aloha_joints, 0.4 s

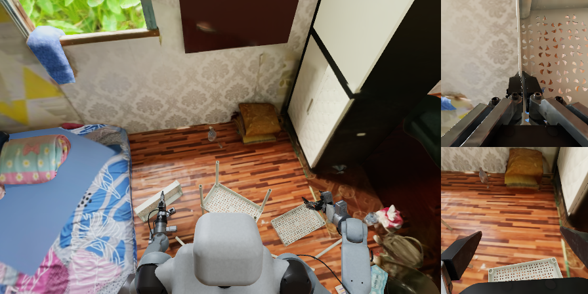R joints -101 44 69 105 36 -29 -39, 423 -460 393, 77 29 -57, 34 -94 0, 101. L joints 68 -66 -8 -58 55 8 -45, 515 346 172, 100 8 1, 1 1 -100, 3. Camera -101 27 1624, 55 -2 -84, 0 -100 2
[1.192, -1.148, -0.146, -1.012, 0.965, 0.135, -0.777, 0.03, -1.764, 0.765, 1.203, 1.841, 0.633, -0.501, -0.688, 1.00]

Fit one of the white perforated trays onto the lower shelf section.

[1.194, -1.145, -0.148, -1.024, 0.962, 0.135, -0.764, 0.00, -1.764, 0.765, 1.203, 1.841, 0.633, -0.501, -0.688, 1.00]
